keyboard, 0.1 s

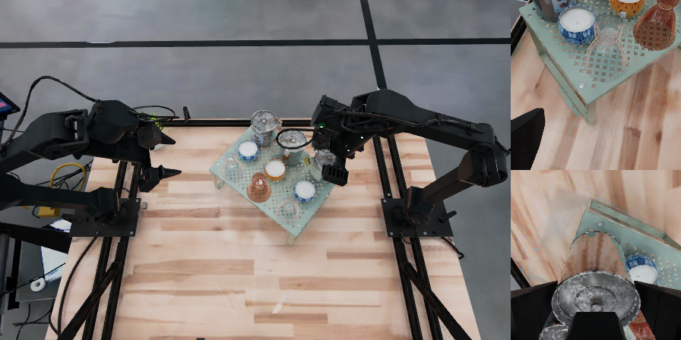R 190 685 344, -19 98 5, -26 0 -96, 75. L -202 621 324, 67 72 20, 27 1 -96, 79. Camera 934, 0 91 42, 100 0 0

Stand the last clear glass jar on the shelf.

R> a1 f2 x42
